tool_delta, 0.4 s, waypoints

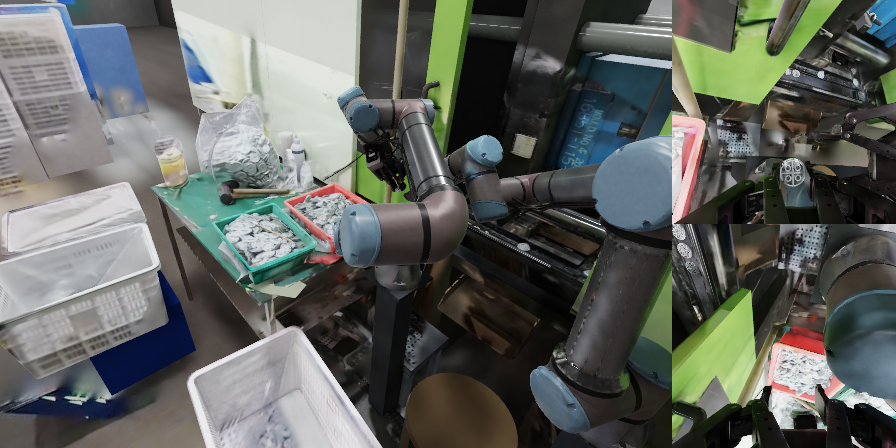R 234 543 991, -38 69 62, -68 25 -69, 50. L 192 535 1008, 50 86 -10, 59 -43 -68, 29. Camera 823, 0 56 83, 100 0 0

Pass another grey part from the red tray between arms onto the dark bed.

R491511494498496493501 L499501500500500500489
